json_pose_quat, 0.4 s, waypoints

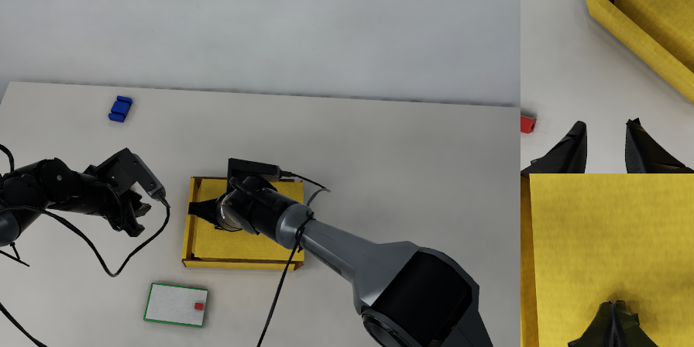R 307 53 64, 25 26 -93, 3 -97 -26, 0. L 303 200 111, 29 -30 -91, -72 -69 0, 22. Camera 14 -31 821, 45 3 -89, 6 -100 0
{"right": {"position": [0.307, 0.053, 0.064], "rotation": [0.132, -0.983, 0.001, -0.127], "gripper": 0.000}, "left": {"position": [0.303, 0.200, 0.111], "rotation": [0.085, 0.898, -0.385, 0.196], "gripper": 0.022}}

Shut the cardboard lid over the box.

{"right": {"position": [0.308, 0.028, 0.078], "rotation": [0.131, -0.983, 0.004, -0.127]}, "left": {"position": [0.304, 0.191, 0.111], "rotation": [0.094, 0.915, -0.343, 0.192], "gripper": 0.030}}
